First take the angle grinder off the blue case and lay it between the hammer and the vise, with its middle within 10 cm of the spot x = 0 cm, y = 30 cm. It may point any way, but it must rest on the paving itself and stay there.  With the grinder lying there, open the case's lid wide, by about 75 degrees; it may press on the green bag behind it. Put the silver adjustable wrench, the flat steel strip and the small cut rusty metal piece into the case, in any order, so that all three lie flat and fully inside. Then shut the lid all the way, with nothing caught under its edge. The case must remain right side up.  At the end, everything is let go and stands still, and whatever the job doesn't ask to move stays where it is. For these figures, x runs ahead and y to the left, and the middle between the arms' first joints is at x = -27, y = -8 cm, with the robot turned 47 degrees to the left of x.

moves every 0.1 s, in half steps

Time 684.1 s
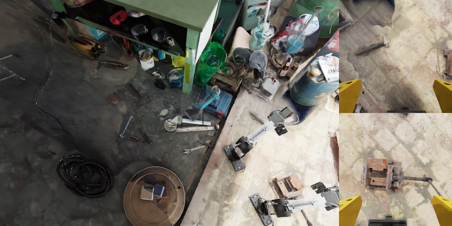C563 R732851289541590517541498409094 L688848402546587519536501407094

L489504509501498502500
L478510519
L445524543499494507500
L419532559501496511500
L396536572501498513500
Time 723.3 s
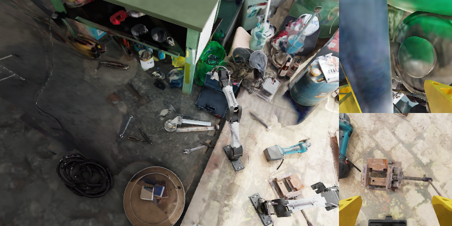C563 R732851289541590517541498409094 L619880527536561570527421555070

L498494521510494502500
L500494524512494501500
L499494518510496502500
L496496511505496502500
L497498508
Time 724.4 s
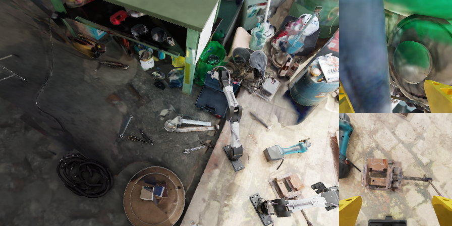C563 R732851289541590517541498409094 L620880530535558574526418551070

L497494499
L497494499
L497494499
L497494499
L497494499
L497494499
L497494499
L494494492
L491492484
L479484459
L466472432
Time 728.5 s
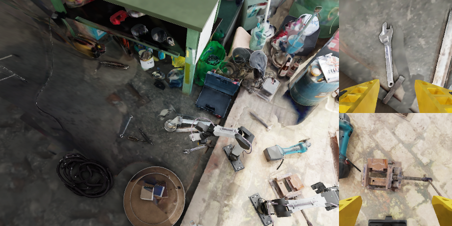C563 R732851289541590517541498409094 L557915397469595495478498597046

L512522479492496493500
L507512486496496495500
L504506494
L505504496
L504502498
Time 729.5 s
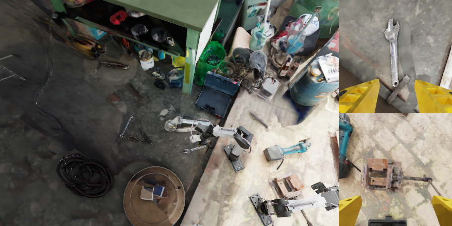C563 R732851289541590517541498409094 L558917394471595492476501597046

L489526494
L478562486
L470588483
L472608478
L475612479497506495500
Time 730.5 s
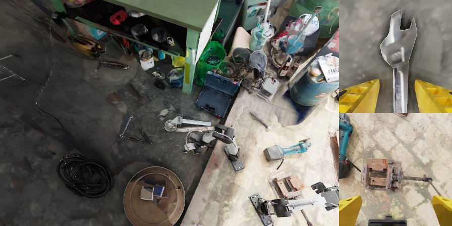C563 R732851289541590517541498409094 L550949388471595489473503596046

L500510509504506498500
L498502510504506500500
L498502510504506500500
L498502510504506500500
L500502509
L501502506
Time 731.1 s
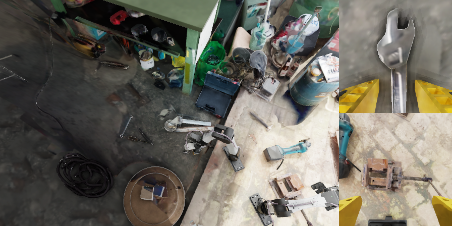C563 R732851289541590517541498409094 L550949389471595491475502597046

L500502504
hold
hold
L501502502500500500485
L502500504500498500485
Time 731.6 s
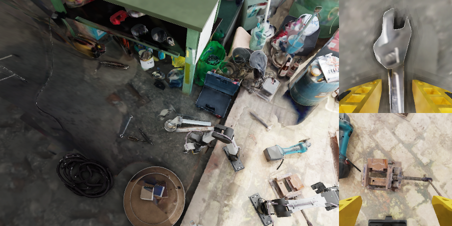C563 R732851289541590517541498409094 L549950390471595493476500597035

L503500501499498498461
L502500499497498499468
L503500497497498499483
L503500497497498499483
L503500497497498499483
L490492493
L474484492
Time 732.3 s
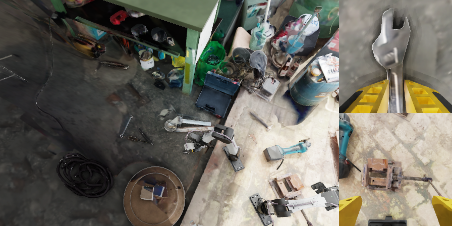C563 R732851289541590517541498409094 L550949390472596493476500597017

L472440493
L472398495
L472370520504502514490
L457356546511506524490
L470378582516512526490
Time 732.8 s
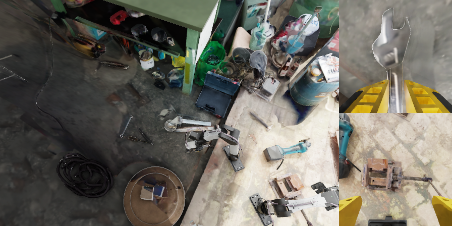C563 R732851289541590517541498409094 L553936389480597490477505597017

L499408608517516523490
L527438635521520517490
L541452651522520514490
L548458658526520512490
L548458663526518514490
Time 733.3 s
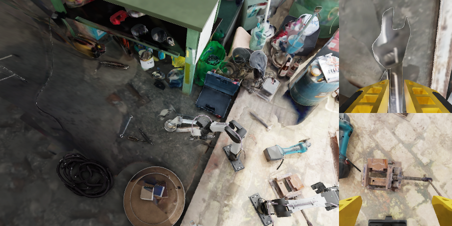C563 R732851289541590517541498409094 L565931414476597501497498600017

L547460665528518513490
L546464668529516511490
L553470667527518505490
L556474666526518504490
L558472669526518504490
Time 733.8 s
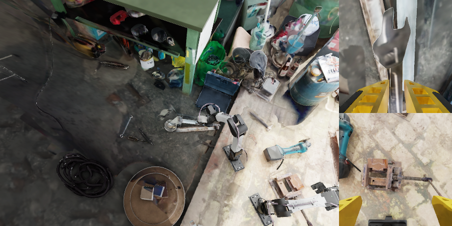C563 R732851289541590517541498409094 L579930444476596516515488598017

L561470670528520503490
L563470671527520501490
L566470672529522500490
L568468673528522498490
L569468671526524499490
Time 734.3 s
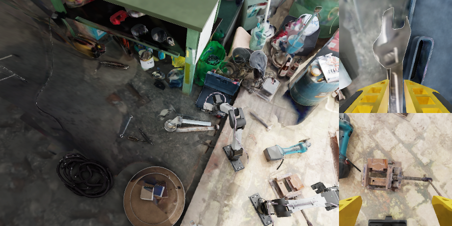C563 R732851289541590517541498409094 L594931475482594530531477592017

L568472667525522497490
L569478660523522498490
L558504641519514498490
L550524624517510499490
L529540597513504499490
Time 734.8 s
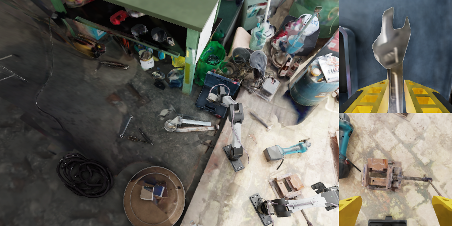C563 R732851289541590517541498409094 L607939501488592538542470586017

L511544581511500499490
L500528566512498501490
L495518555512498503490
L498512534508498503490
L499506522507500501490
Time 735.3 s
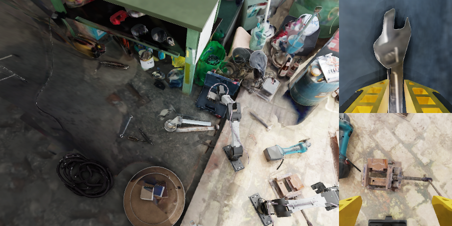C563 R732851289541590517541498409094 L607945509488591540541468585017

L499502518
L499500516
L500500515
L500500515
L500500513
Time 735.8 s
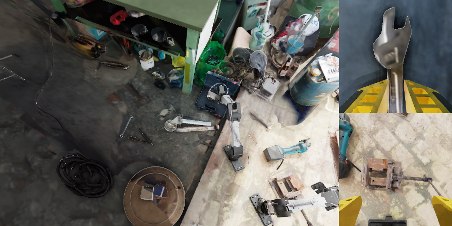C563 R732851289541590517541498409094 L607946510487590541541467585017

L500498509
L501498506
L500496504
L502496504
L501496502
L499496503
L501496502
L499496503
L501496502
L501496502
L501496502
L501496502
L501496502500500500514
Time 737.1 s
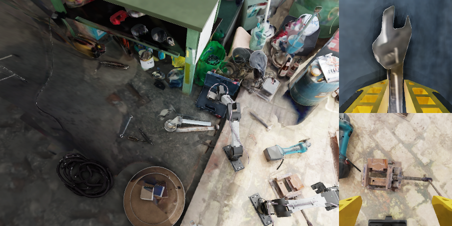C563 R732851289541590517541498409094 L607946511487590542541466585018

L501496502500500500510
L501496502500500500508
hold
L500502496
L500502496
L503486488
L506468480
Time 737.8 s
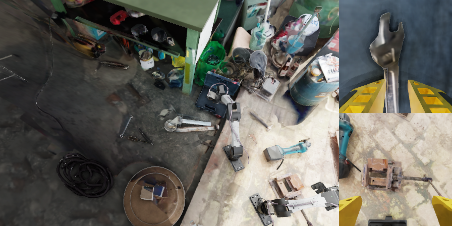C563 R732851289541590517541498409094 L607946512487590543541466584028

L505434463
L502394451
L490366439
L476358428508500503500
L468398392500498504505
